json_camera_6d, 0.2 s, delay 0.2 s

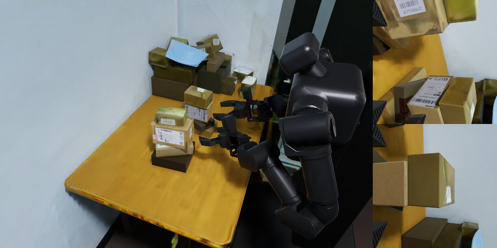R 145 -73 1331, -86 -2 50, 43 -55 71, 108. L 95 47 1195, -57 -10 81, 79 -35 51, 108. Camera 906, 0 -79 -61
{"right": {"position": [0.145, -0.073, 1.331], "rotation": [-0.264, -0.833, -0.486, 0.429, -0.553, 0.715], "gripper": 0.108}, "left": {"position": [0.095, 0.047, 1.195], "rotation": [-0.229, -0.933, -0.279, 0.787, -0.346, 0.511], "gripper": 0.108}}

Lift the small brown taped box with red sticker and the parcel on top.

{"right": {"position": [0.130, -0.076, 1.337], "rotation": [-0.242, -0.830, -0.503, 0.419, -0.557, 0.717], "gripper": 0.108}, "left": {"position": [0.095, 0.047, 1.195], "rotation": [-0.228, -0.933, -0.279, 0.786, -0.345, 0.512], "gripper": 0.108}}
